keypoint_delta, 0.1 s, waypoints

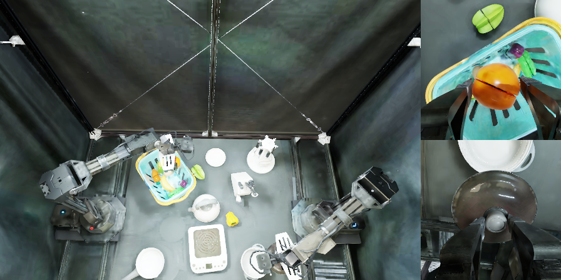R 295 1090 66, 0 100 0, -21 0 98, 27. L -129 1068 436, 25 97 1, 14 -3 -99, 57. Camera 1247, 2 89 45, 100 -2 0

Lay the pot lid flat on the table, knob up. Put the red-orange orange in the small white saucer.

R546597504500500508503499496 L622524564497501508498499494
